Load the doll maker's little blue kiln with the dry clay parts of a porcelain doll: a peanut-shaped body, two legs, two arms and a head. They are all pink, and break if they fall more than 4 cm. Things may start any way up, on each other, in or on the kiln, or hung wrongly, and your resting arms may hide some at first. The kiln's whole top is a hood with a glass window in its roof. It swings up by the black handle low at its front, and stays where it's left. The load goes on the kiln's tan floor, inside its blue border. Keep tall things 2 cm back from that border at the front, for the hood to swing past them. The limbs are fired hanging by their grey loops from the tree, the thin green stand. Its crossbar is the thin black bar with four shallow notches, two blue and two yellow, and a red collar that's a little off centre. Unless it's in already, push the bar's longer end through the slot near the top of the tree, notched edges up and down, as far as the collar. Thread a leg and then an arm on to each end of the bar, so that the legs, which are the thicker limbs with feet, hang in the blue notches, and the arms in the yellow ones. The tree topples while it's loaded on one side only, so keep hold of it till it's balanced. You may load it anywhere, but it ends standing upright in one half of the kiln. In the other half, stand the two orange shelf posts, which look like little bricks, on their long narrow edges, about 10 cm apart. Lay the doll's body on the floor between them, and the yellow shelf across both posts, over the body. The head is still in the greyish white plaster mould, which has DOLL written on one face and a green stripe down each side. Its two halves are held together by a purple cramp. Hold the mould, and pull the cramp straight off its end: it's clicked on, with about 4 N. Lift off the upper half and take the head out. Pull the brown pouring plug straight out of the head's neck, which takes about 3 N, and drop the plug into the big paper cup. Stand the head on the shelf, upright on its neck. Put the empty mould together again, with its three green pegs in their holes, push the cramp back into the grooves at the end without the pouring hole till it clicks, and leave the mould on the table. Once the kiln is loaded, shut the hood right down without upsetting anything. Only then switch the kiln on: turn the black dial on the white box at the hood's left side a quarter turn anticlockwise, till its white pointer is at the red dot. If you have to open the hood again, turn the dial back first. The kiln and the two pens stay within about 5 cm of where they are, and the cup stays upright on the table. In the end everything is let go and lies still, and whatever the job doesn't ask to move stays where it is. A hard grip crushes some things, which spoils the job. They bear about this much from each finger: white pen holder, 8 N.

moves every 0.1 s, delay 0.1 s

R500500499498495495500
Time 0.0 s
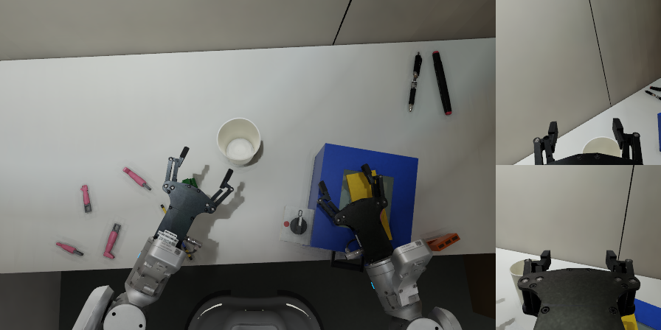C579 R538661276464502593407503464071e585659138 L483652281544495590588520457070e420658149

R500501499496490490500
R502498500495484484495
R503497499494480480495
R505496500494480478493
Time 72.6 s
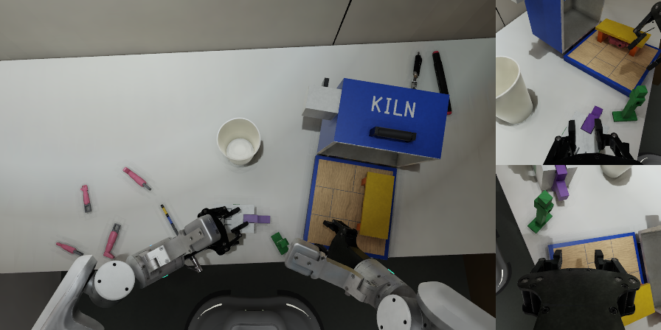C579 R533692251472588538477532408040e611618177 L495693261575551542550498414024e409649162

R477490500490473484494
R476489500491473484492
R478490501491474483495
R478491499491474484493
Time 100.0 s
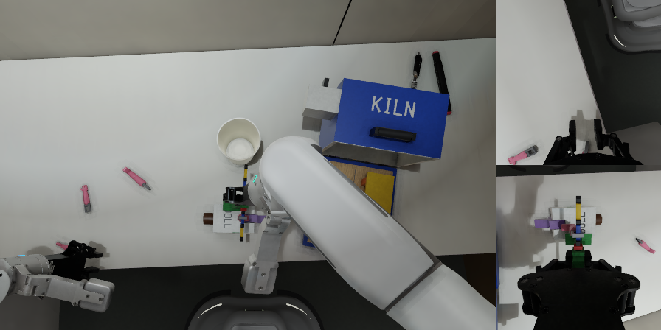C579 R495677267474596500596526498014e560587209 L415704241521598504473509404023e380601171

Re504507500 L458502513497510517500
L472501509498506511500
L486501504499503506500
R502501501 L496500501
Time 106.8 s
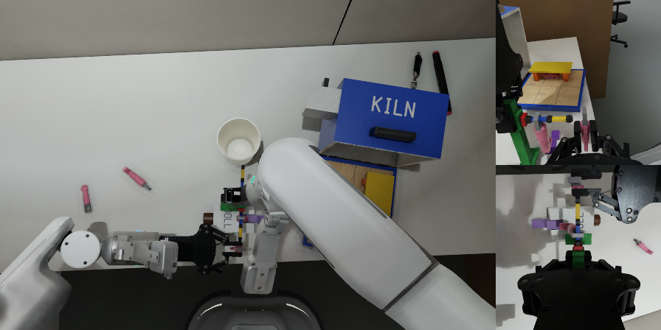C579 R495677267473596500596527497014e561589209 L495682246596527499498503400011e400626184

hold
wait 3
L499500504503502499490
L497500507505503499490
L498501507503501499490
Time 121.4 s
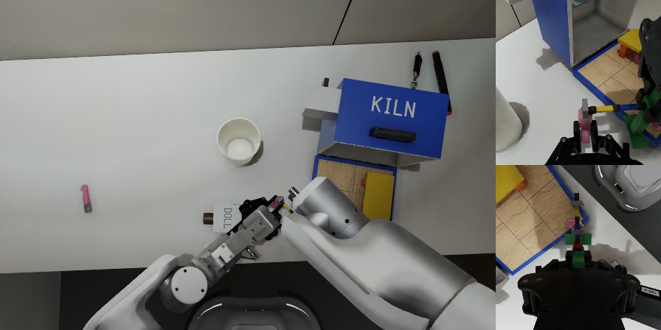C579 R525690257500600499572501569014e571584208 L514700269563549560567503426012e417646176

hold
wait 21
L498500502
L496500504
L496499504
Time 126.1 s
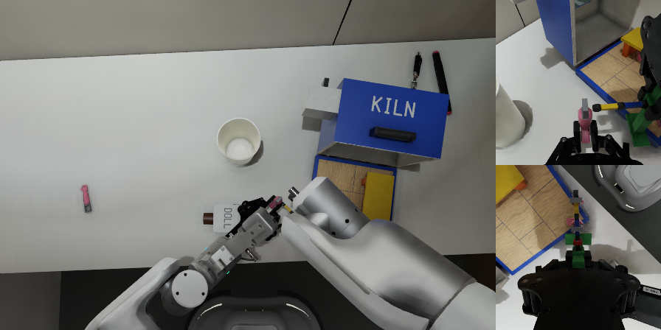C579 R525690257500600499572501569014e571584208 L513700269561549562569505428012e416647175

L504500496
L504501497
L504501496
L503501497
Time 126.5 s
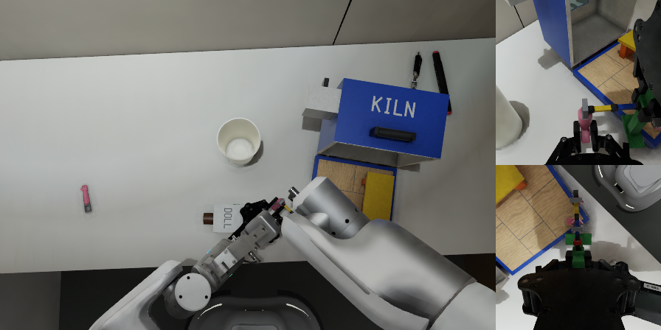C579 R525690257500600499572501569014e571584208 L514700268561549562569505428012e417647175

L502501498
hold
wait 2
L502501498
L503500497
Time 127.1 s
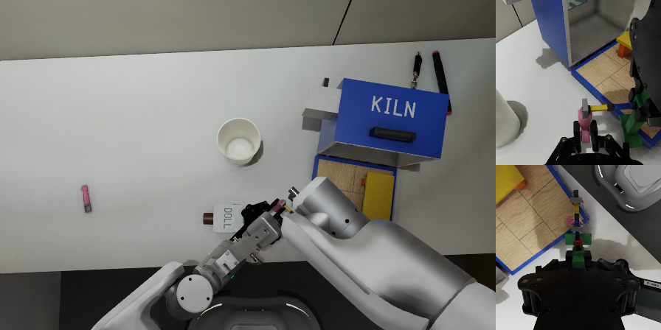C579 R525690257500600499572501569014e571584208 L515700268561549562569505428012e417647175

L503500496500501500490
L503500496
L504500495
L505501494
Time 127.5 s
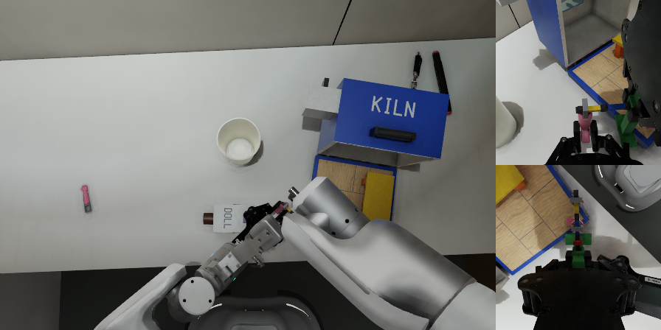C579 R525690257500600499572501569014e571584208 L516700266562549562569505427012e417647174

L504501496
L503501496
L504501496
L504501495
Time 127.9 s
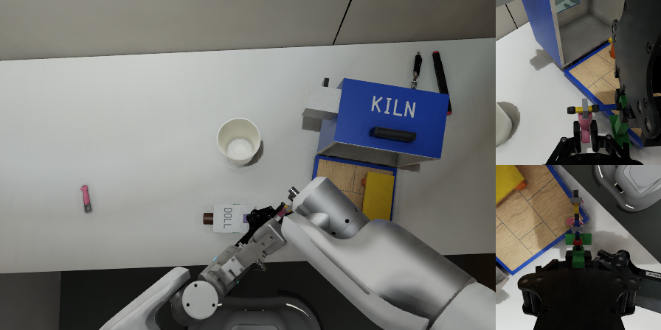C579 R525690257500600499572501569014e571584208 L518701265562549562569505427012e418648174

L505501495500501499490
L505501495
L505500495
L504501495
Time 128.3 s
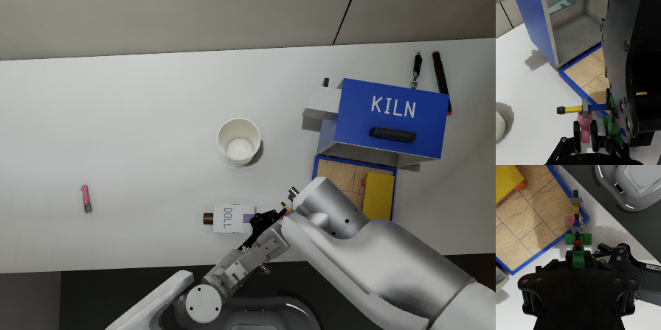C579 R525690257500600499572501569014e571584208 L520701263563548561568504427012e418648173

L504502495
L503502496
L502500498
hold
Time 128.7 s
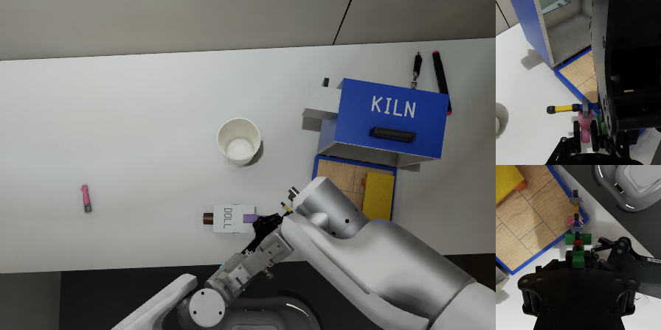C579 R525690257500600499572501569014e571584208 L521701262563548561568504427012e419649173

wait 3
L500500500500500500514
L500500500500500500509
L500500500500500500506
hold
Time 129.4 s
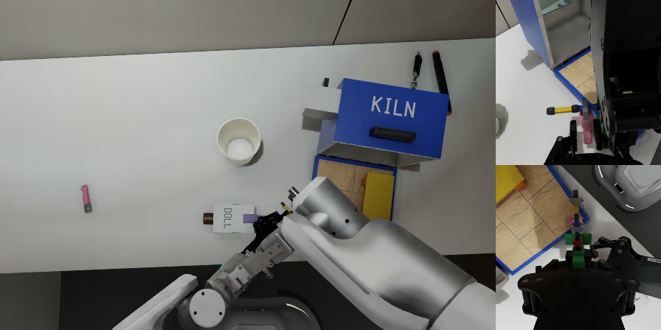C579 R525690257500600499572501569014e571584208 L521701262563548561568504427021e418649173

hold
hold
L491494492
L482487483
L465485485502507509500
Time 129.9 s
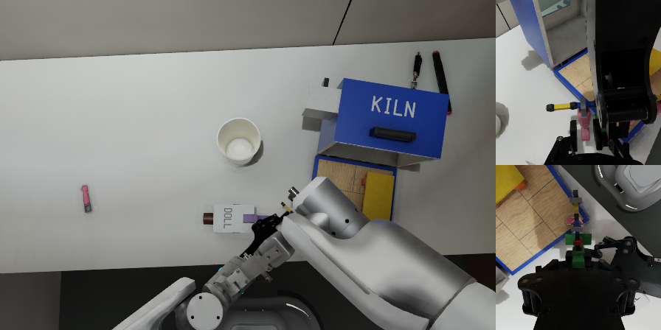C579 R525690257500600499572501569014e571584208 L518699258563548561568505427021e413646172

L454485491504514516500
R500500500504500497490e494491500 L448485503507518521500
R500500500507500494490e492488500 L450489508507521523500
R501499500509499490490 L450490511507521524500
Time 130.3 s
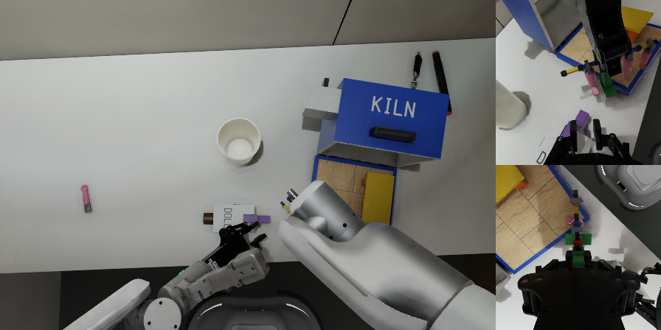C579 R525690257504600504573494569014e569582208 L499695255562562548542526413021e399634174

R501499500511499488490 L449490512507520524500
R499499499509499490490 L450490511507521524500
R500499499506499493490e497503501 L450490512508521524500
R501500500503499497490e504507501 L449493512508520524500
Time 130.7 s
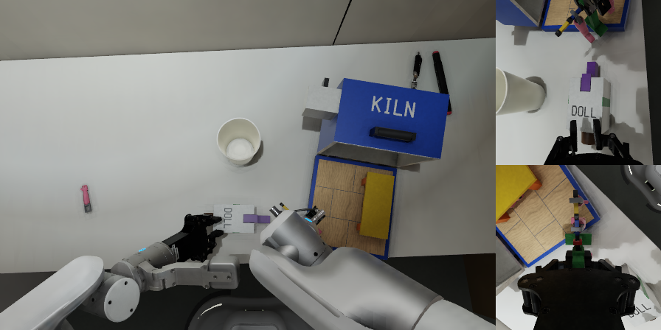C579 R525689258518597518570474567014e565579208 L479692258550579537500542409021e391619179

R498502497 L449496511507520524500
L449499510506520524500
L449501510506520524500
L450505510507521524500
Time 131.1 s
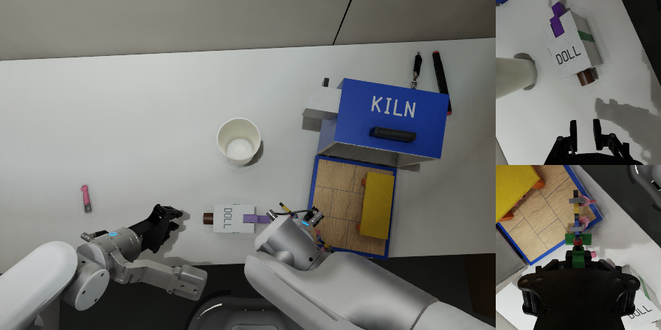C579 R525690257518597518569475567014e566580208 L458692261530590532457543421021e389609182

L450508510507521524500e498493500
Re504505500 L449512508506520524500e498496499
Re504506500 L451514508506519523500
L450514507505520524500
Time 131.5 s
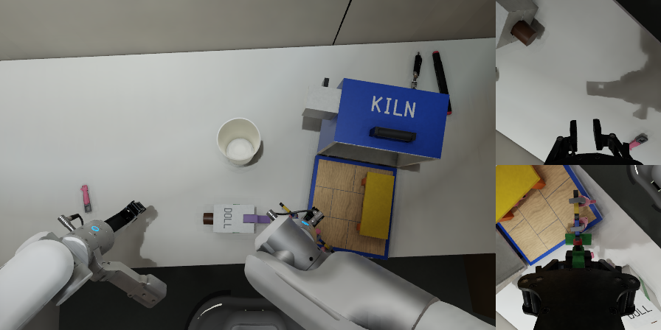C579 R525690257518597517570475567014e566581208 L438697264508593535422527444021e388605182

L450513507506520524500
L451513508506520523500
L452514506505520523500
L461510505504515518500
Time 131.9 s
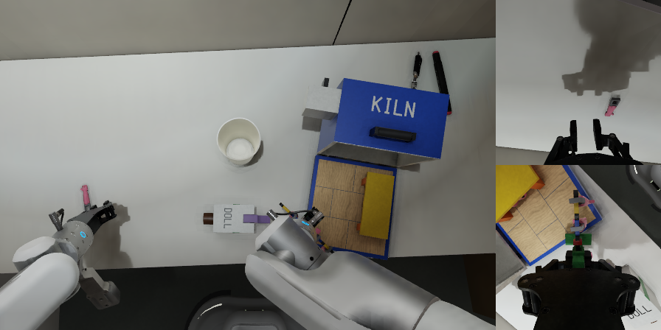C579 R525690257518597518570475567014e567582208 L418703268487589545403500474021e387604181

L471508502503510513500
L484503502502505507500
L494501500
L498499501
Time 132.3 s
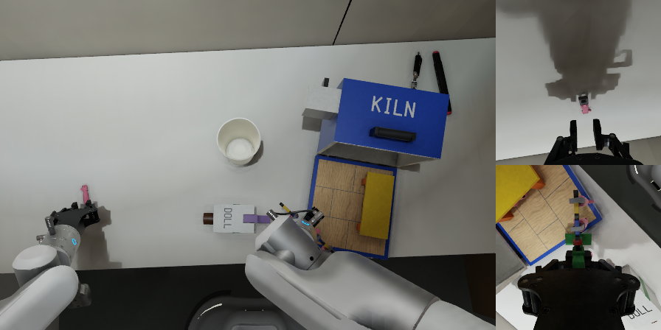C579 R525690257518597518570475567014e567582208 L411705268482586548402489483021e386603181

L498499501
L498499501
hold
hold
hold
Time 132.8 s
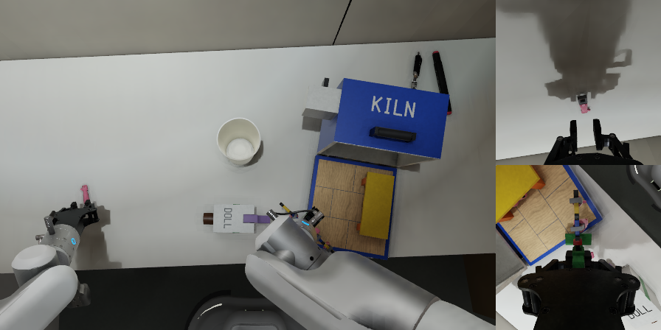C579 R525690257518597518570475567014e567582208 L411705268481586548402489483020e387603182

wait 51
R497500498499496500490 L499500502493498496500
R494500495498491501490 L498500504486497492500
R489501491495486502490 L497494513482495489500
R486501489493482503490 L495494513477494487500
R483501488493480503490 L495494514483495491500
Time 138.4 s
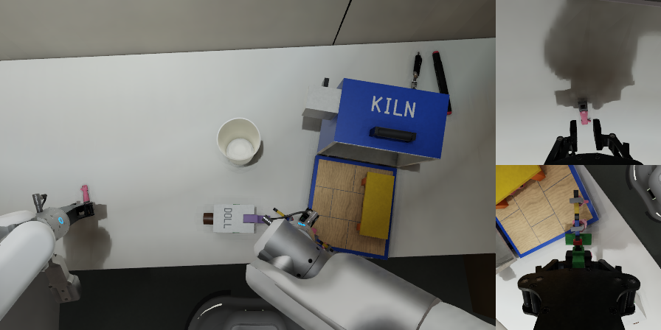C579 R521690255512598515555480581014e567581208 L410705269495598519402499479020e392602188

R484500487493479503490e491488499 L495495512490496495500
R483500487492479503490e487485499 L499499505495498497500
R486498490494478502490 L499500503
R486499491494479502490 L501501499
